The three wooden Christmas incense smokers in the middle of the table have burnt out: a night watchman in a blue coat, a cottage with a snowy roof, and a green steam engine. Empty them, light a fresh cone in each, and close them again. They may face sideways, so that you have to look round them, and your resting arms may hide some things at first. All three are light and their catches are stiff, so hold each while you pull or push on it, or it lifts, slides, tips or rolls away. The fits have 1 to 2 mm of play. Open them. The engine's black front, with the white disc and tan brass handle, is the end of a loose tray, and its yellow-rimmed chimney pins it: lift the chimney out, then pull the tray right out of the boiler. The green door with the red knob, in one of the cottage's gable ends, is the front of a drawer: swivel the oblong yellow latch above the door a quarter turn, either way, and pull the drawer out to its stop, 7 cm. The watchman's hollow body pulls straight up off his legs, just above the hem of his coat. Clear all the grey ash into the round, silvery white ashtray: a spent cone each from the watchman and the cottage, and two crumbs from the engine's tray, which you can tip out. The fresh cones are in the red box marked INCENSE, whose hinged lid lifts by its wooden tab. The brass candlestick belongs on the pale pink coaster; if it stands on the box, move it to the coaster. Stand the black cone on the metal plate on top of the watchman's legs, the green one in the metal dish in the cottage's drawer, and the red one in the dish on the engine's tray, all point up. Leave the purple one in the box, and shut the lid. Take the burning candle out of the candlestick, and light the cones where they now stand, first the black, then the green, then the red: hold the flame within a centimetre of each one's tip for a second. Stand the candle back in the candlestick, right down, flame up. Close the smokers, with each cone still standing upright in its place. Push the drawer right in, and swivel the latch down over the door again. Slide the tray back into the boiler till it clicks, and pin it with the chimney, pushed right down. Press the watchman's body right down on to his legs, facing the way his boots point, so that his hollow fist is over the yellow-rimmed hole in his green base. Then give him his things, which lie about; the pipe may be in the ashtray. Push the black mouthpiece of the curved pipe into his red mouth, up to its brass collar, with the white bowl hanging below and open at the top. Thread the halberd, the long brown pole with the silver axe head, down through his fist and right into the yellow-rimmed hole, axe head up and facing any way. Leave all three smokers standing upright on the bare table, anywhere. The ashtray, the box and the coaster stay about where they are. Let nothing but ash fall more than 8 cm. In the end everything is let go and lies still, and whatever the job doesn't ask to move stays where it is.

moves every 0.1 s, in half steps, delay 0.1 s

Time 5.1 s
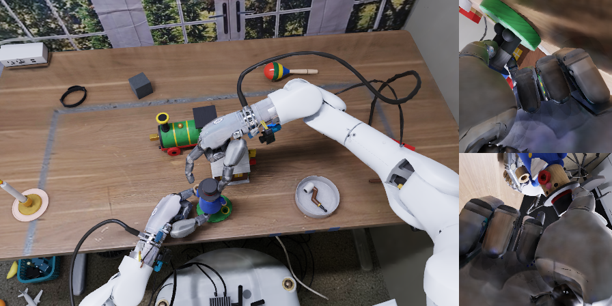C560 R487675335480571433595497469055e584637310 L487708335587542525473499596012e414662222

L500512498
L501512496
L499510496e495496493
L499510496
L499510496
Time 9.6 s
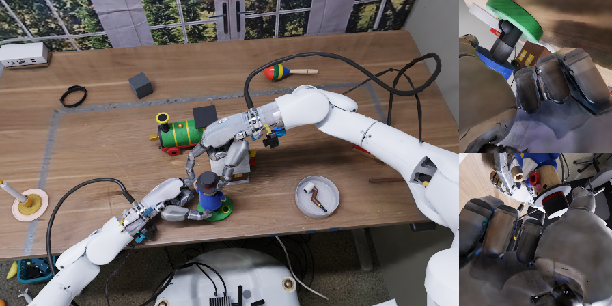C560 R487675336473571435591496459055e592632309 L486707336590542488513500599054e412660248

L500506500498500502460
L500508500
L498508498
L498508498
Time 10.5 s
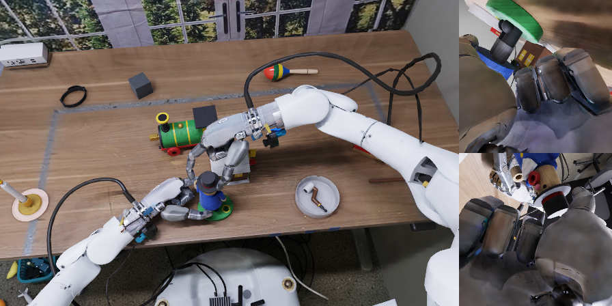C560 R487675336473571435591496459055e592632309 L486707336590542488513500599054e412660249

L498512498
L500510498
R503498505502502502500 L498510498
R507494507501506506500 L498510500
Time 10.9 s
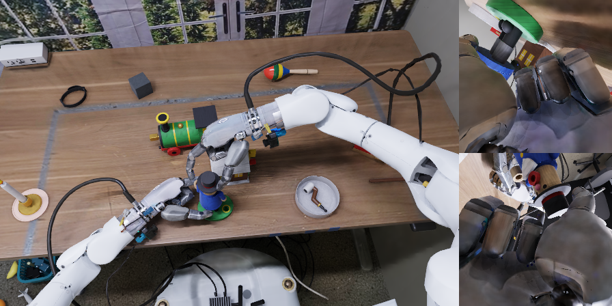C560 R487675337473571435591497458055e592632309 L487707337590542488513499599054e412660249

R506496503 L498510498
L498512498
L498512498
L498512498
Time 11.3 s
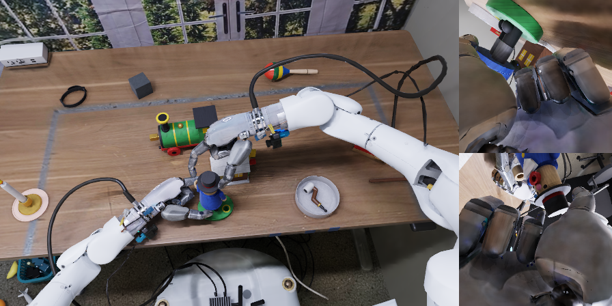C560 R488675337469570436590499456055e594632308 L487707337590542488513499599054e412660249

L498512498
L498510498
L498510498
L498510498
L498512498
L498512498
R500500502502498500460 L498512498
R501498504502498500460 L498510498
R501498504500500500472 L498510498
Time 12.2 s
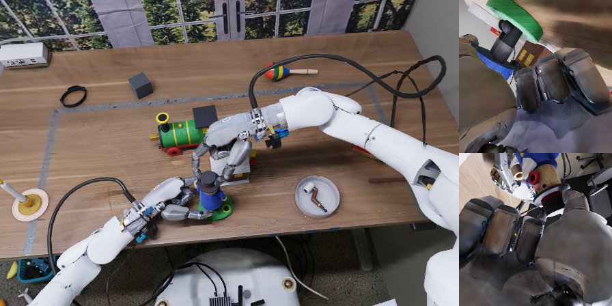C560 R488675337470571436590500457030e593632308 L487707337590542488513499599054e412660249

R501498506500502500472 L498508498
R501500504500500500472 L498508498
R501500504 L499508496
L499508496
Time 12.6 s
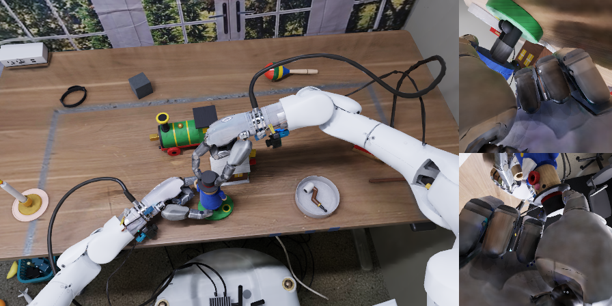C560 R488675337470571436590500457030e593632308 L487707337590542488513500599054e412660249

L499510496
L499510496
L499510496
L499510496
L499508496
R500492502 L499508496
R500484502 L499508496
R500476500 L499510496
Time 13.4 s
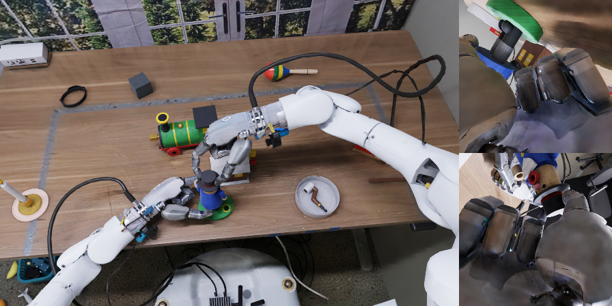C560 R488674337470571436590499457030e593632308 L487707337590542488513500599054e412660249

R500472500 L497510495
R498466498 L497510495
R498462498 L499512496
R498448498 L499510496
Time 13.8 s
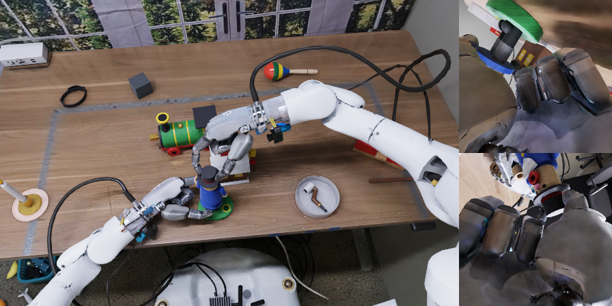C560 R489668338470570436590499457030e596629309 L487707337590542488513500599054e412660249

R498440498 L499510496
R496446497 L499510496
R497460495 L499510496
R499480496 L499510496
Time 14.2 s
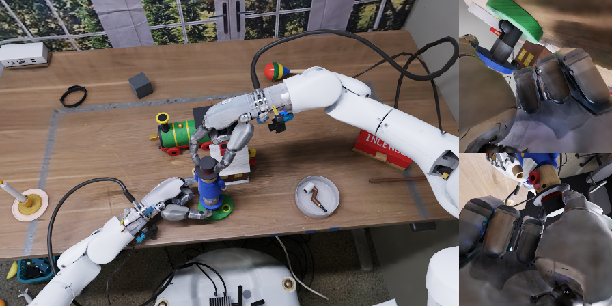C560 R488659338470571436590499457030e598626309 L487707337590542488513500599054e412660249

R500490498 L499510496
R500496498 L499510496
R498496498 L499510496
R498498498 L499510496
R498498498 L499510496
R498496498 L499512496
R498496498 L499512496
R498498498 L499510496
R499498496 L499510496
R499498496 L499510496
R499498496 L499510496
L499510496
L499510496
L499510496
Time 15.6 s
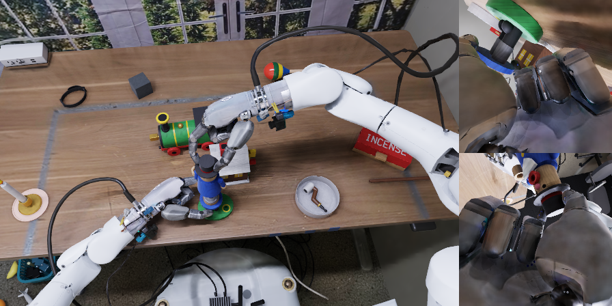C560 R488658338470571436590499457030e599624309 L487707337590542488513499599054e412660249

L499510496
L499510496
R508488501500508500490 L499510496
R514476502500516500490 L499510496
R536494503500534500490 L499510496
R550516501500550500490 L499510496
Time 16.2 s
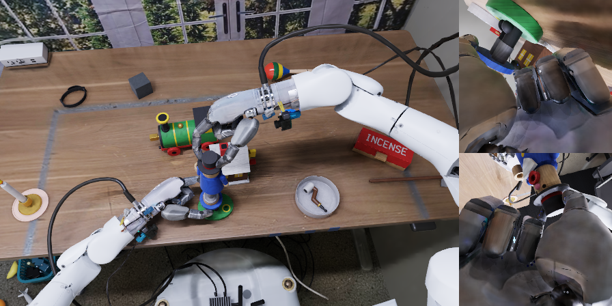C560 R491655339463571440585500448030e606621304 L487707337590542488513499599054e412660249

R563534497498558498490 L499512496
R560530491498558500490 L499512496
R560532489496560499490 L499510496
R560534489496560499490 L499510496
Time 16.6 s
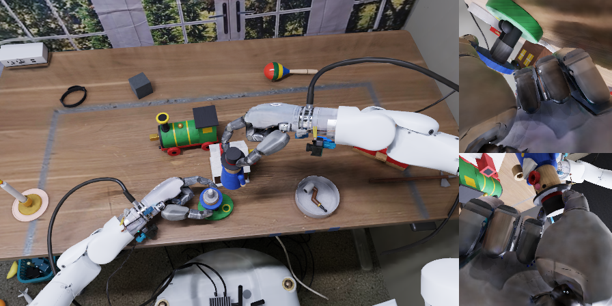C560 R503660342441571461556500417030e623610284 L487707337590542488513499599054e412660249

R567534498496568499490e531520343 L499510496
R586538509498584498490e526556308 L499510496
R606540522498600498490e519570290 L499510496
R636544540497614495490e511568291 L499510496
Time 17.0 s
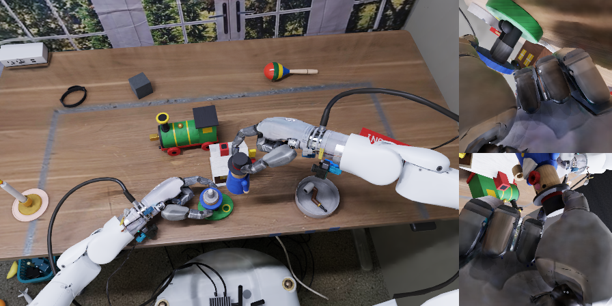C560 R506664342432569475535500406030e627612269 L487707337590542488513499599054e412660249

R657548558495620491490e499560326 L499510496
R649546556495610491490e484560388 L499512496
R603536556497586495490e465582464 L499512496
R550528560498564502490 L499512496
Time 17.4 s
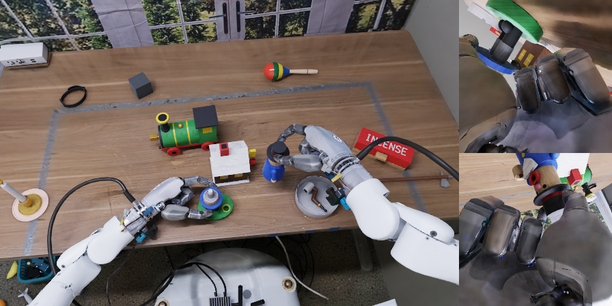C560 R533674355436572528458498409030e622630248 L487707337590542488513499599054e412660249

R534518584501560504490 L499510496
R531518593501560504490 L499510496
R532520600500560502490 L499510496
R533520604500560502490 L499510496
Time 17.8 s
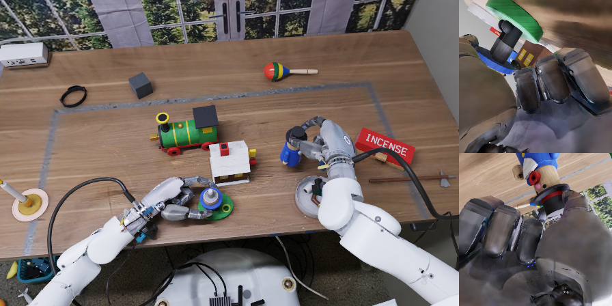C560 R543679370452572551425497433030e605651253 L487707337590542488513499599054e412660249

R537520607502560500490 L499510496
R541522607500562500490 L499510496
R538524597500558500490 L499510496
R538522588500552500490e342492574 L499510496
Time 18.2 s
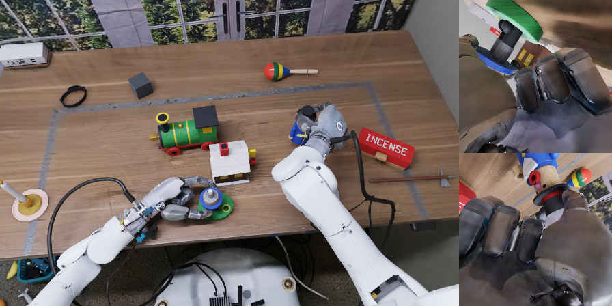C560 R552684391479571567404497472030e572665268 L487707337590542488513499599054e412660249

R528530557498532500490e393488543 L499510496
R510540530498514502490 L499510496
R509536509498506500490 L499510496
R503524505 L499510496
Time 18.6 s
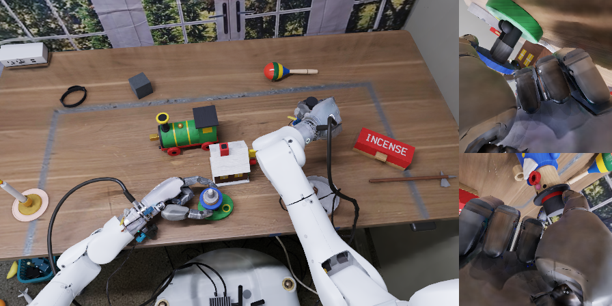C560 R557691400493572569400497493030e553664275 L487707337590542488513499599054e412660249

R500508502e483500493 L499510496
Re483500493 L499510496
R496504499 L499512496
L499512496
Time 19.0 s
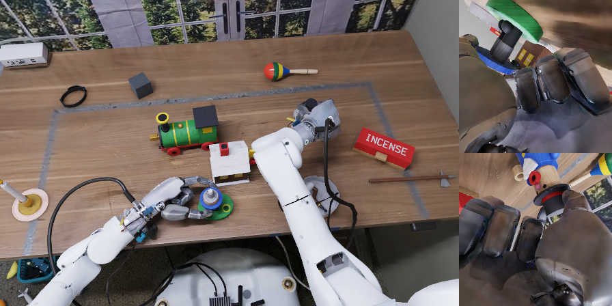C560 R557692401493572569400497493030e551664275 L487707337590542488513499599054e412660249

L499510496
L499510496
L499510496
L499510496
R500498500500500500529 L499504496500500502535
R500498500500500500529 L499500496500500502535
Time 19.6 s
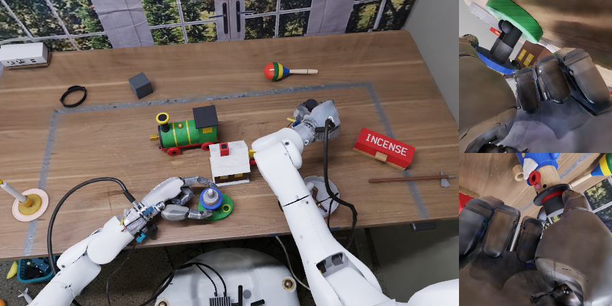C560 R557692401493572569400497493031e550664275 L487707337590542488513500599056e412660249

R500498500500500500523 L499500496498500502528
R500500500500500500505e489500494 L500492500500500498505
R500488488e486502484 L500474502
R500482476 L499456504
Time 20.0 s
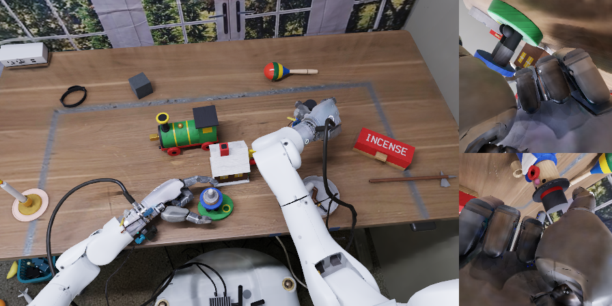C560 R557691401493571570400498493054e550665274 L486707336589543488513501599085e411659247

R511466465498492500500 L508430501505506507500
R518452462498484498500 L514416498506512515500
R541444470499466496500e613512460 L528402500512524530500
R551444481497450493500e670494458 L538400500516534543500
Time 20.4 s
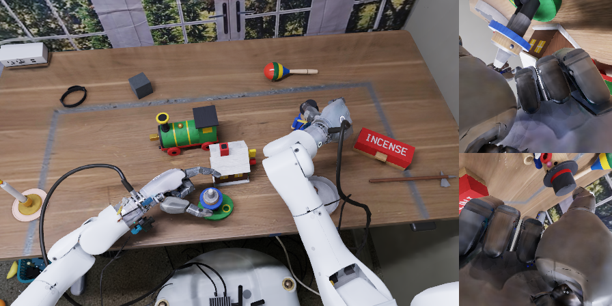C560 R561684395488573568401498485055e560665269 L488696336584551483519501598085e403655244

R568446480495444491500e709466456 L560408507519538547500
R573442483498446490500 L579424512519536547500
R559454486497456492500 L605464512517532539500
R560462489497466493500 L623494514514528530500
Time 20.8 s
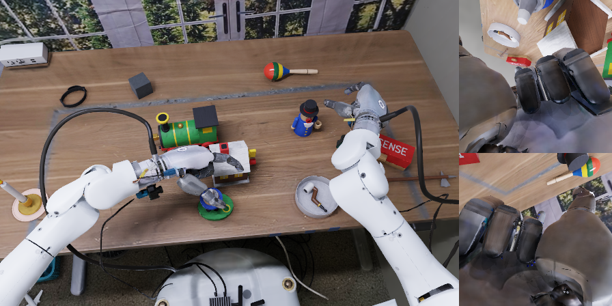C560 R573672392466576556416503445055e597657260 L503684337552580471544504590085e401649257

R542478492497476495500 L628524511509524524500
R539482494499486496500 L624534510507520519500
R517496494498492498500 L620544510507518519500
R512502498 L620544508505518519500
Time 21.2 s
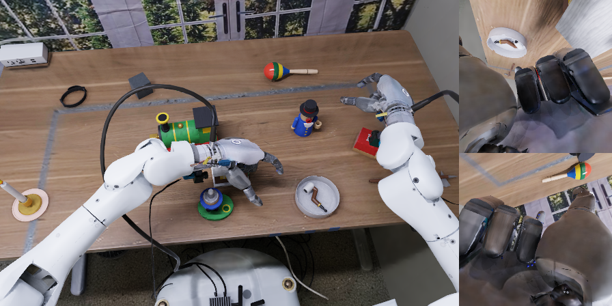C560 R579668391461577550425504434055e608650254 L526693340533590470555508583085e416651273

R502504498 L620544508505518519500
R500504498 L618546509507518519500
L606540508506516517500
L592532507504514515500
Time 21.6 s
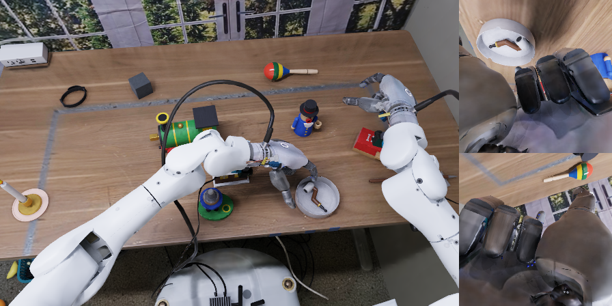C560 R579668391461577550425504434055e609649254 L545703341518594471561512578085e434650285

L566520508502510510500
L546512505503508507500
L522504503503504505500
L510498499
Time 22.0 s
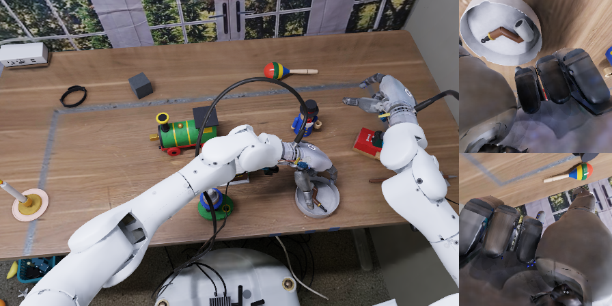C560 R579668391461577549425504434055e609649254 L557708342509595472565516574085e447645291

L504496501
L504494499
L504494501
L504494501
L504494501
L502496498
L502496498
L502496498
L502496498
L502496498
hold
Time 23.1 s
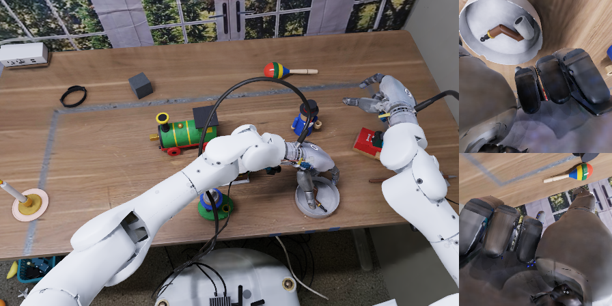C560 R579668391461578549425504434055e609649254 L558707342509596472565516574085e448645291

hold
hold
L500500500498500500460
L500500500500500500460
L499500504500500500464
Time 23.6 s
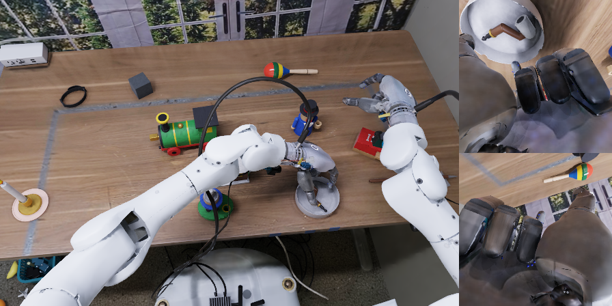C560 R579668391461578549425504434055e609649254 L558707342509595472565516574053e448645291

L500500502500500500480
L500500502500500500494
hold
hold
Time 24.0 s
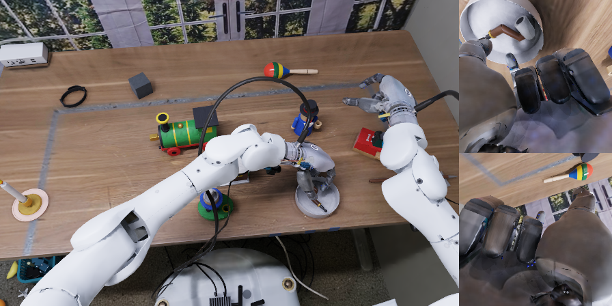C560 R579668391461578549425504434055e609649254 L558707342509595472566516574023e448645291

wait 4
L500512498502496498500
L499524494504494501500
L498538484502494500500
L501540480
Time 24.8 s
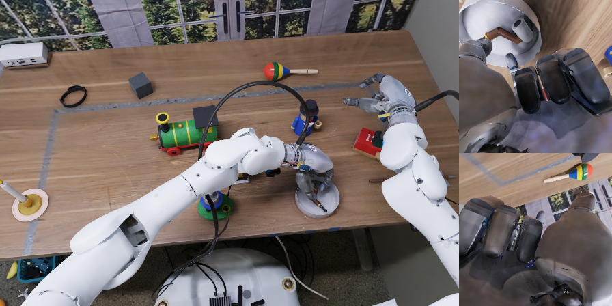C560 R579668391461578549425504434055e609649254 L558710342510596475563514576023e448647290

L501536482
L500530488
L501518492
L501508492
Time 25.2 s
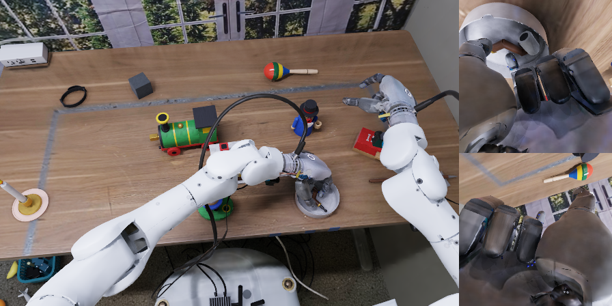C560 R579668391461578549425504434055e609649254 L558715341510596474563514577023e448648288

L501504494
L501504496
L501504496
L501504496
L501504496
L501504496
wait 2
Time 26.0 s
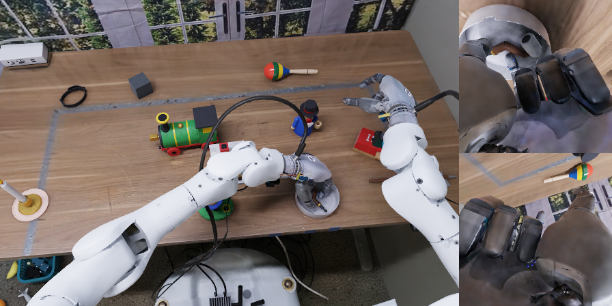C560 R579668391461578549425504434055e609649254 L558716340510596474563514577023e448649288

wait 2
L500502500501494504500
L502504498503490507500
L503504494501494504500
L501506494
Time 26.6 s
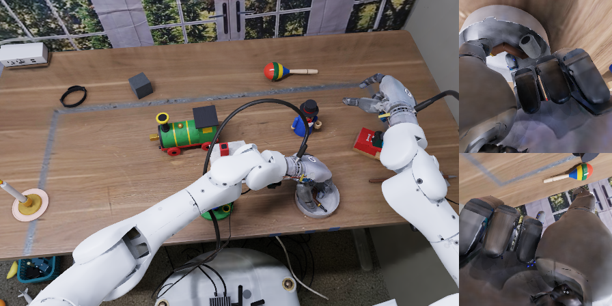C560 R579668391461578549425504434055e609649254 L558717340509597476559515579023e448650286

L498506500
L498506500
L498508500
L498510500
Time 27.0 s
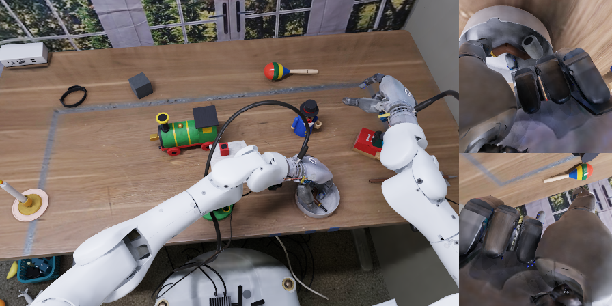C560 R579668391461578549425504434055e609649254 L559717340509597476559514579023e448650286

L500500500
L500500500500500500500
hold
hold
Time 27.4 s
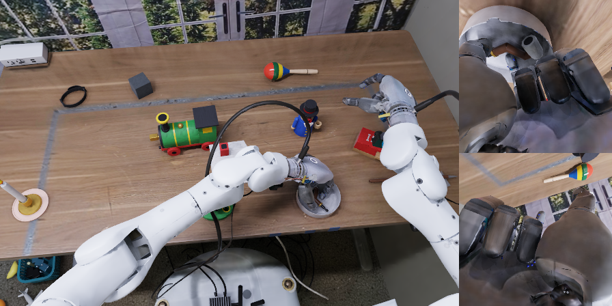C560 R579668391461578549425504434055e609649254 L559717340509597476559514579023e449650286

hold
hold
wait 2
L494500501500500500477
L490500501500500502477
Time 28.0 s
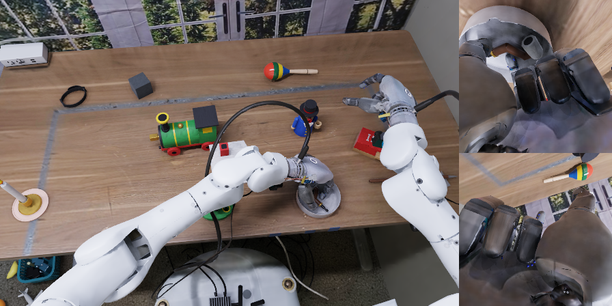C560 R579668391461578549425504434055e609649254 L559717340509597476559514579015e448650286

L494500501500500500495
L498502502500500500495
L500502502500500500495
hold
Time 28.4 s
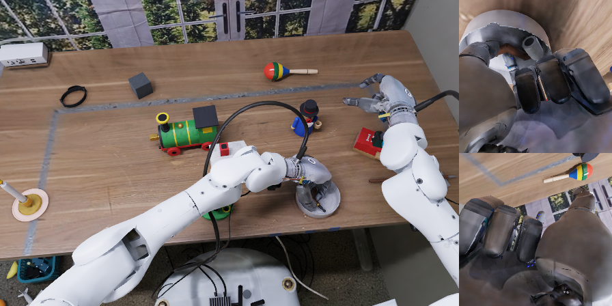C560 R579668391461578549425504434055e609649254 L558717340509597476559514579008e448650286

hold
hold
L498488500
L498472500
L502456502
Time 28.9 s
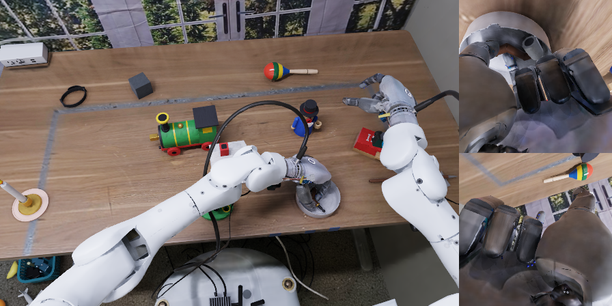C560 R579668391461578549425504434055e609649254 L557717340508597476559515579008e447650286

L506446503
L503450505
L503458505
L503474505
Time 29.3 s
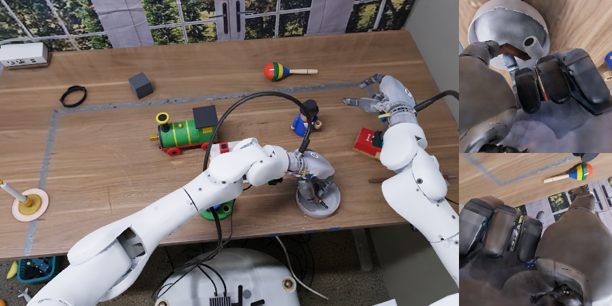C560 R579668391461578549425504434055e609649254 L558708339508597476559515579008e446650286

L504486503
L502492502
L502492502
L502494502
L502494502
L502494502
L502494502
L502494502
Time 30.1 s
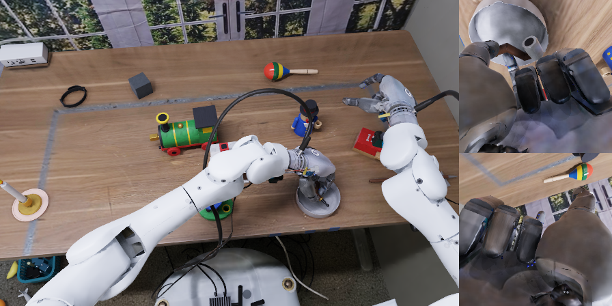C560 R579668391461578549425504434055e609649254 L558707340508597476559515579008e446650287

hold
hold
hold
hold
R485504492500494500478 L482490499500496500495
